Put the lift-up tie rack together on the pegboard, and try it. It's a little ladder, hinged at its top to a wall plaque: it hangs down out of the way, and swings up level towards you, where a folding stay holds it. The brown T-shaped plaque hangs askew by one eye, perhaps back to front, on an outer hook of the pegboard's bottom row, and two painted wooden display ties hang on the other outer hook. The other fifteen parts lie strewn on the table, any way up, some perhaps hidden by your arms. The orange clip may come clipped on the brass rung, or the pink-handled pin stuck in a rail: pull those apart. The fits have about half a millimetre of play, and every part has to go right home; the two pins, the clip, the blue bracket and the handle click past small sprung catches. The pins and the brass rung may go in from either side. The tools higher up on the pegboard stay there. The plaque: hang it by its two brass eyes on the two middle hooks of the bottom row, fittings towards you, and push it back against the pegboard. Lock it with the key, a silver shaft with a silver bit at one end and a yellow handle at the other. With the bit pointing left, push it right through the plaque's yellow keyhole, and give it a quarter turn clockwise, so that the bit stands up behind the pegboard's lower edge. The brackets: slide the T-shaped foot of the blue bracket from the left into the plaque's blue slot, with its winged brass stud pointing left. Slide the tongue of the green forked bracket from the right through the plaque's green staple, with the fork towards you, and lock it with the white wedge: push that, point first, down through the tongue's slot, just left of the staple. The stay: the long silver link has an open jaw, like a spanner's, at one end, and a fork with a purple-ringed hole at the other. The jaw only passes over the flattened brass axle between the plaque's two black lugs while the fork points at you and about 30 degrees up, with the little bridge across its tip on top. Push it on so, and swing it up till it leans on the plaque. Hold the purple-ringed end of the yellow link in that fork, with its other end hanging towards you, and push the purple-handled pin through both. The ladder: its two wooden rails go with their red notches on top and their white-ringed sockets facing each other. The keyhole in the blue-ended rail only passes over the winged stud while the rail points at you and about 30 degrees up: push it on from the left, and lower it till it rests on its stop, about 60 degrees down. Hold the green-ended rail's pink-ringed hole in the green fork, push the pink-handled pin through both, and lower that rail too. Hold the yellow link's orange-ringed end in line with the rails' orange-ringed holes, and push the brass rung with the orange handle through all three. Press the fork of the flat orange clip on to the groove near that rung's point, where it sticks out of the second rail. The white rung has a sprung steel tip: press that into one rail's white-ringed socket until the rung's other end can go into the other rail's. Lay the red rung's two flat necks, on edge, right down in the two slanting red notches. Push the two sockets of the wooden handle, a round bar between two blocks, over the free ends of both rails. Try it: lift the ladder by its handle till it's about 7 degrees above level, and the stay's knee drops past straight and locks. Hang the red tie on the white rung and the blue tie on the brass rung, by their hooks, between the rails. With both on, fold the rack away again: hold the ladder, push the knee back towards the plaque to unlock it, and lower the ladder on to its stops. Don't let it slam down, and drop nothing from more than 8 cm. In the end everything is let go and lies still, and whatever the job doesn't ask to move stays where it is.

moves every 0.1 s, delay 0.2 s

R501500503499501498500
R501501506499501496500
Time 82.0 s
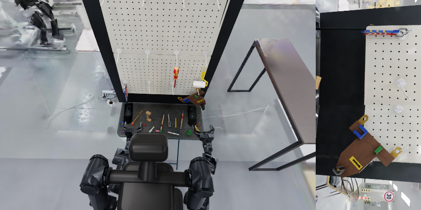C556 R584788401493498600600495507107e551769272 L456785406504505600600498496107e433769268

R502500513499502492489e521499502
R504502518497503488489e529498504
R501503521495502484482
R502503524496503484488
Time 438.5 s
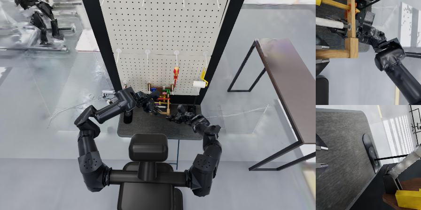C556 R521813426417547530540513591020e575737341 L505753401568573491495491400015e407719355

R499502498 L500500501499500501490
R499501498 L500502501
R499501498 L501504501502500500490
R499502498 L500505501
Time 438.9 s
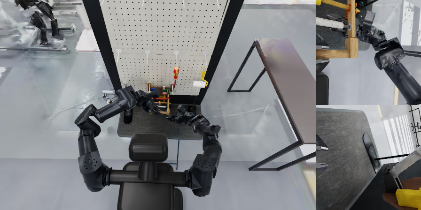C556 R521814426417547530540513591020e575737341 L505752401567573489496489401015e407718355

R500502499 L500506501502500500490
R500502499 L499506501
R500502499 L499505501
R499502498 L499505501
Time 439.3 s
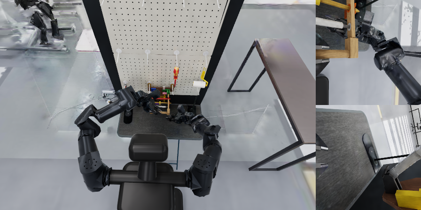C556 R521814426417547530540513591020e575737341 L505752401568573490495491401015e407718355

R499502498 L499505501
R499501498 L499505501
R499501498 L499505501
R500502499 L499504501
R501502499 L499504501
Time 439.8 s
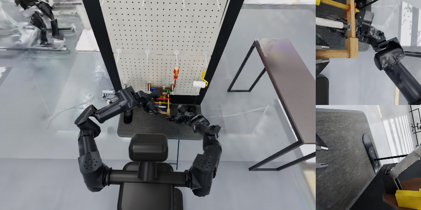C556 R521813426417547530540513591020e575737341 L505753401568573490495491400015e407719355

R500502499 L499504501
R499502498 L499504501
R499502498 L499504501
R499501498 L499504501
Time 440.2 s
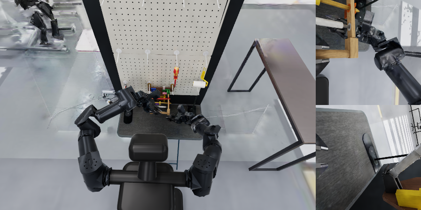C556 R521814426417547530540513591020e575737341 L505753401568573490495491400015e407719355

R499501498 L499504501
R500502499 L499503501
R500502499 L499503501
R500502499 L499504501
R499502498 L499504501
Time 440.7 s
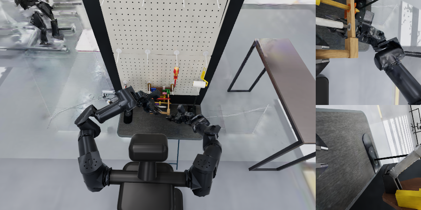C556 R521814426417547530540513591020e575737341 L505753401568573490495491400015e407719355

R499502498 L499503501
R499502498 L499503501501500500514
R499502498 L499504501501500500506
R499502498 L499504500
R499502498 L499504498
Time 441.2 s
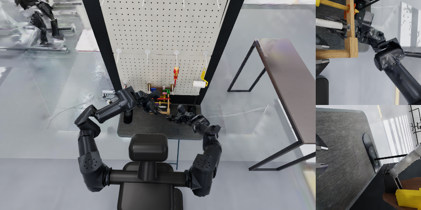C556 R521814426417547530540513591020e575737341 L505752402568573492495493400022e407719355

R499502498 L499504498
R499501498 L500504498
L500504497498500501510
L500504497498500501510
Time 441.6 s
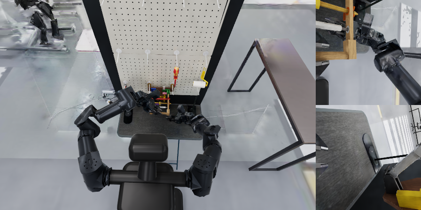C556 R521814426417547530540513591020e575737341 L505753402568573492495493400022e407719355

L500503497499500500507
L501503497
L501504496
L500505496
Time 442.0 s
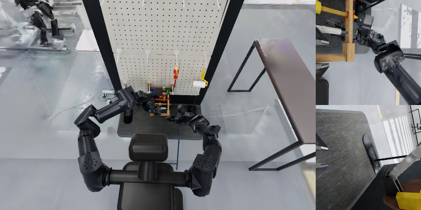C556 R521814426417547530540513591020e575737341 L505752402568573493496494400030e407719355

L500505496
L498503496
L495500496
L490493497
L486486498
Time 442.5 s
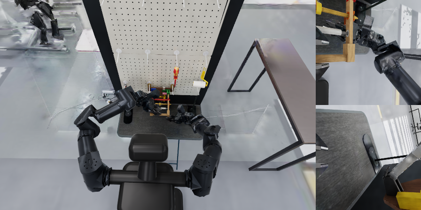C556 R521814426417547530540513591020e575737341 L504752402568573493496493400030e406718355

L484478504500503498500
L484472508501505497500
L484473514503503495496
L486476516504502493500
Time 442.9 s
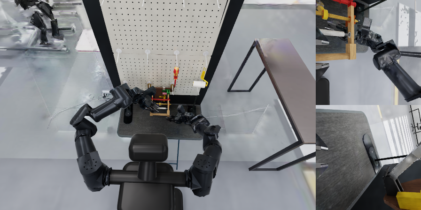C556 R521814426417547530540513591020e575737341 L498743404569571491492494400030e402715354

L483492512503495493500
L481505509502489494500
L480516502501485496500
L481520500501483496500
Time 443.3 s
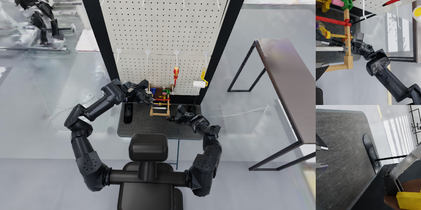C556 R521814426417547530540513591020e575737341 L491736411577564501499503400027e396715350

L481520498500484495500
L480522498500483495500
L480522499501483496500
L480522498500484496500
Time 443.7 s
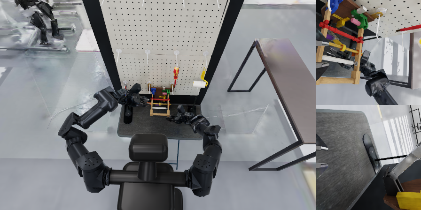C556 R521814426417547530540513591020e575737341 L483741414577558525527506404027e388723341

L480522498500483495500
L480522499501483495500e494528470
L482522498501484495500e496528470
L482522498500483495500
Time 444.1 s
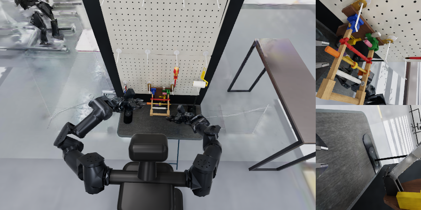C556 R521814426417547530540513591020e575737341 L473747416571552548551508415027e383732330

L483522497500483495500
L483522498501483495500
L484522498501484494500
L484523497501484494500
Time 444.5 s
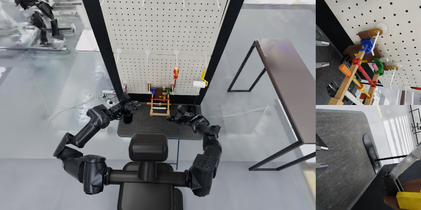C556 R521814426417547530540513591020e575737341 L464753419558545568573508432027e382741319

L483523498501483495500
L484522498501484495500
L486518502503485494500
L486516505506486494500
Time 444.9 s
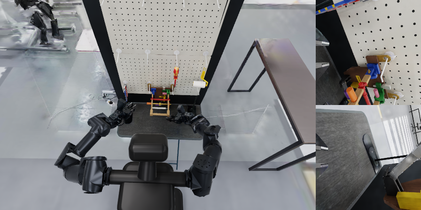C556 R521814426417547530540513591020e575737341 L455759421541537583589505454027e384748309

L487515508507486495500
L487515510508487496500
L490513510508489496500
L492515508507490496500
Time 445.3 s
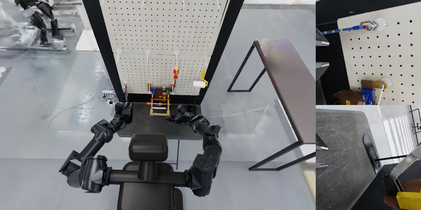C556 R521814426417547530540513591020e575737341 L447760426523522595597504475027e390755303

L496512506505492497500
L498513504503494497500
L498509504503496498500
L499510503502497498500
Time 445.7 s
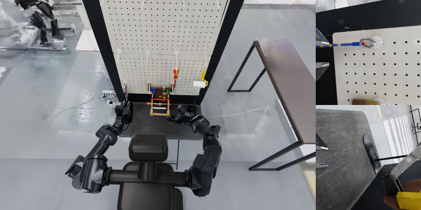C556 R521814426417547530540513591020e575737341 L443762431510510599599502489027e396760301

L499509502502497498500
L500508502502497498500
L500508502502497498500
L500508502502497499500
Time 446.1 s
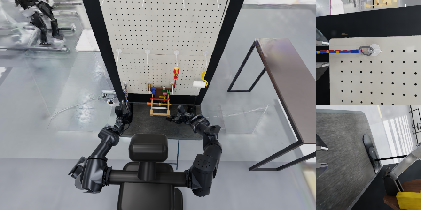C556 R521814426417547530540513591020e575737341 L440762433504505600600501496027e399761301

L502507501
L505506499
L505504499
L505504498
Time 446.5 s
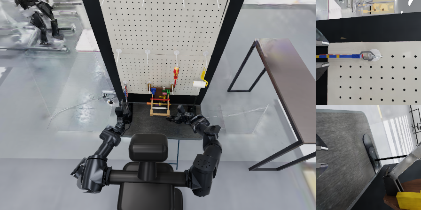C556 R521814426417547530540513591020e575737341 L439763434501502600600501499027e401763301

L505505498
L505505498
L505505498
L505505498
L505505498
L504504498
L502503499
L501502499
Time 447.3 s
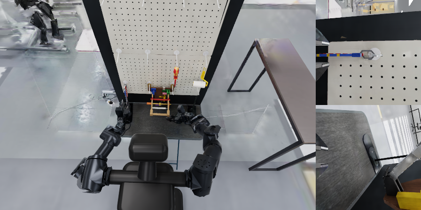C556 R521814426417547530540513591020e575737341 L440764434501503600600500499027e401763301

L501502499
L501502499
L501502499
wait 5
L500503504
L500505508499500499500
L500506512
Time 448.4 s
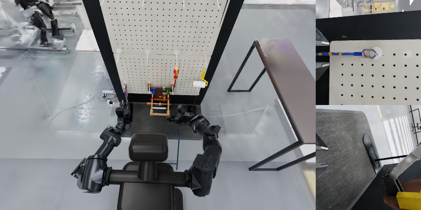C556 R521814426417547530540513591020e575737341 L440765433502503600600500498027e402763301

L500506513
L500506512499499500500
L499504510
L499501509
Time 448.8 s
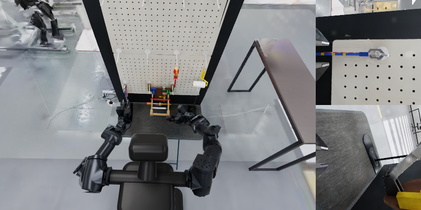C556 R521814426417547530540513591020e575737341 L440769438501505600600499499027e404763304

L500501508
L500499508
L500499508
L500498507
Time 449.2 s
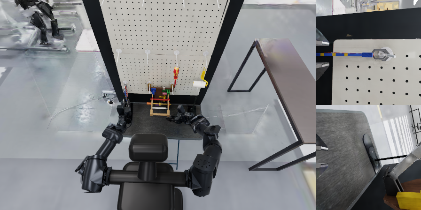C556 R521814426417547530540513591020e575737341 L440770441501506600600499499027e406763306

L500498506
L500498504
L500498502
L500497501500500500473
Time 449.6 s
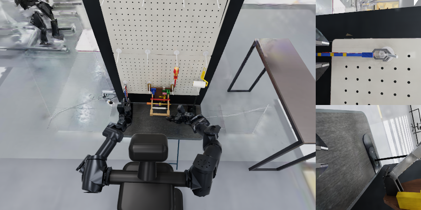C556 R521814426417547530540513591020e575737341 L440771443501506600600499499027e407763308

L500497501500500500473
L499497501500500500484
L499497501
L499497501
